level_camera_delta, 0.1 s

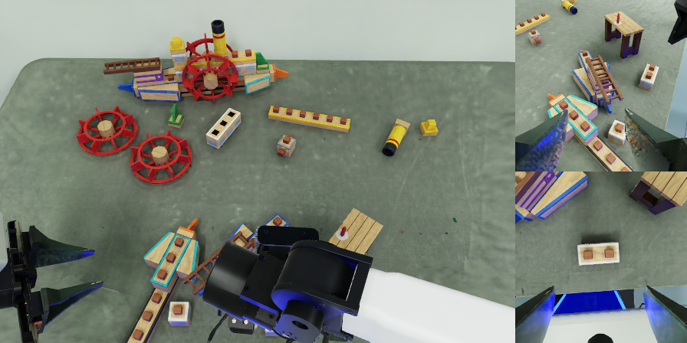R 43 548 160, 3 97 26, 100 -1 -7, 70. L -218 501 202, 79 49 38, 43 0 -90, 45. Camera 708, 0 81 58, 100 0 0

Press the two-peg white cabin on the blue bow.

R501504496500494502501 L500500500500500500501
